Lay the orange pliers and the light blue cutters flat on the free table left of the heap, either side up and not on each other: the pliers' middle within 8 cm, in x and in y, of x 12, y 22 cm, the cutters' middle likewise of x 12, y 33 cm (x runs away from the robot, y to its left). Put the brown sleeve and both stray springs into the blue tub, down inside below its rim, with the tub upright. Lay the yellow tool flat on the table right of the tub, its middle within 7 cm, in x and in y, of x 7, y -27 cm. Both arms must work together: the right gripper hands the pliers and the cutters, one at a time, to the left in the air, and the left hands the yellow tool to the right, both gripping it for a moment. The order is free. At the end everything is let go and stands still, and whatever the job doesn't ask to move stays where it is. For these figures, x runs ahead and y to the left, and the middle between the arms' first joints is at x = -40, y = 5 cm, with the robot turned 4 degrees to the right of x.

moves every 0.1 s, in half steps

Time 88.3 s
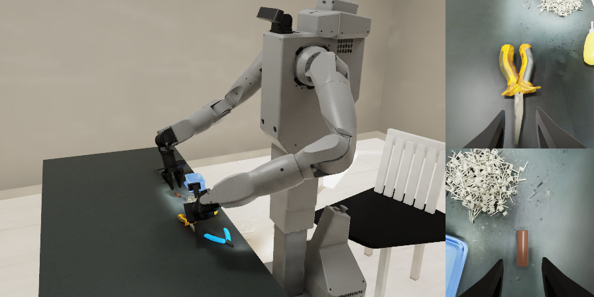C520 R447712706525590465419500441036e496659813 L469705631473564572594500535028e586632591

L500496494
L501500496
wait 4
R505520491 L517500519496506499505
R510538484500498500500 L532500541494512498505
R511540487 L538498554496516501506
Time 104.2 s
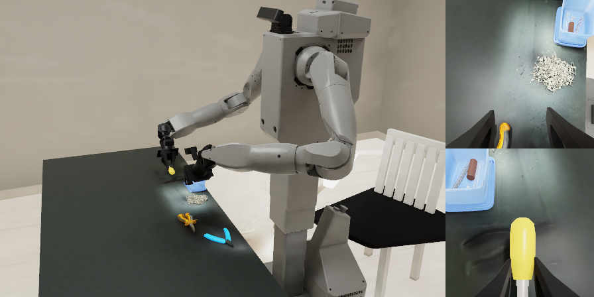C520 R436711756521561424404499473021e520658845 L465686666463571560586500552048e587639596

R502536501 L511496483
R499524496 L510494484e513500498
R498524499 L509494486e513500498
R497514501500502500517 L510500491
R496506499502502501517 L512502491
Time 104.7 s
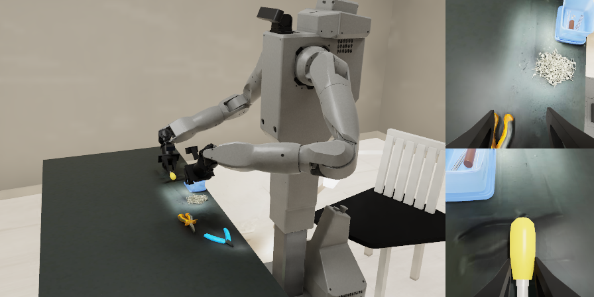C520 R437718756522560423404500472028e521659842 L466683662463571560585500552048e589638594

R498506499502502501515 L510500491
L508498490
R499476510 L507498492
R494446517 L507498492
R492432523 L506498494
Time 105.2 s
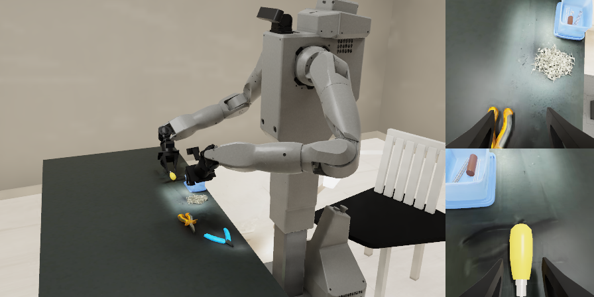C520 R437714756522560423404500473037e521659844 L468684660464571560586500552048e591636594

R491442526 L506498496
R498458518 L505498498
R503480510 L504498499
R504484506 L504500499
R502482507 L504498499
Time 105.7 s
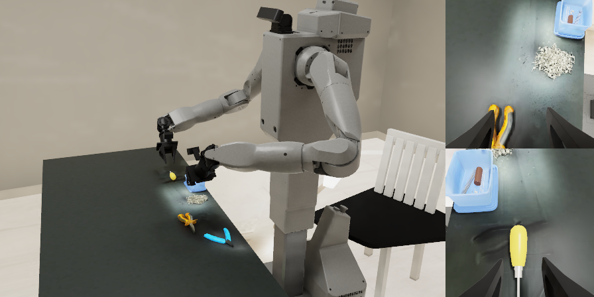C520 R435704760521561424404500473037e520654849 L468683659463571560586500552048e591636593

R501478509e502498505 L504500499
R497480509 L504500499
R499486504
R503490503
R502488505
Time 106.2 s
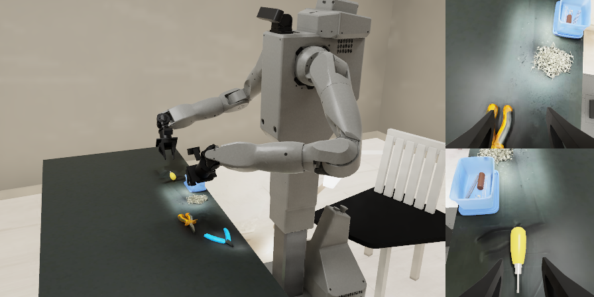C520 R435699761521561423404500473037e520654850 L469683659464571560586500551048e591635593

R502486507 L501498498
R500490506
R501496504
hold
hold
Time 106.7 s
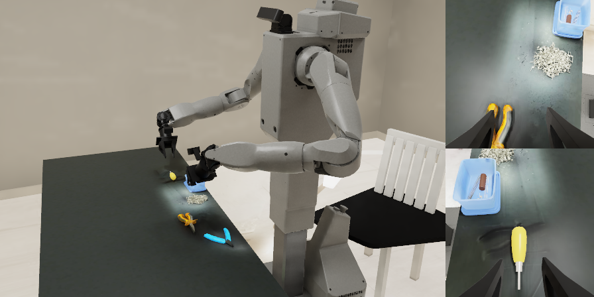C520 R435698762521561424404500473037e520653851 L469683659464571560586500551048e592635593

hold
hold
hold
hold
hold
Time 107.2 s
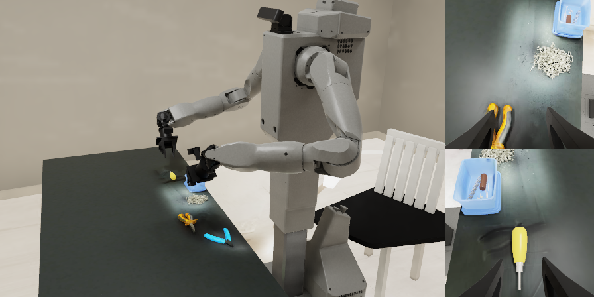C520 R435698762521561424404500473037e521653851 L469683659464571561586500551048e592635593

hold
hold
hold
hold
hold
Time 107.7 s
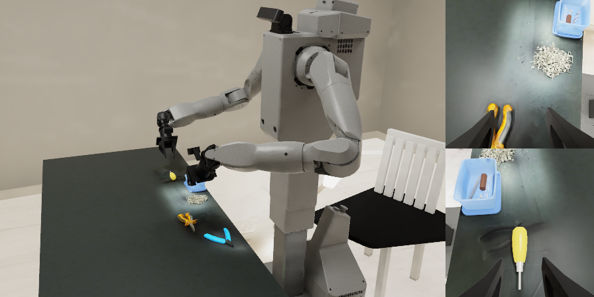C520 R435698762521561424404500473037e521653851 L469683659464571561586500551048e592635593

hold
hold
hold
hold
hold
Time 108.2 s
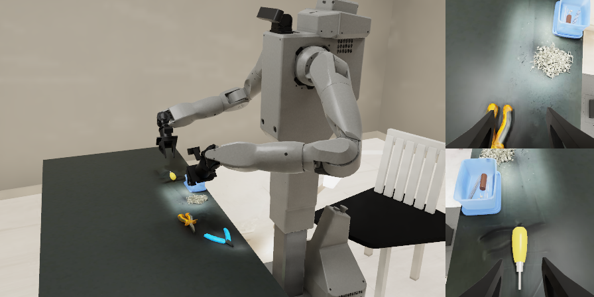C520 R435698762521561424404500473037e521653851 L469683659464571561586500551048e592635593

done
